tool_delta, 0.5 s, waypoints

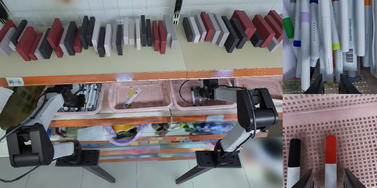R 347 846 559, 2 83 56, 100 0 -4, 33. L -340 775 448, 3 93 36, 100 -1 -3, 19. Camera 867, -1 84 55, 100 1 0

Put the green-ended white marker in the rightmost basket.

R526501416500513501501 L499499500501499500499
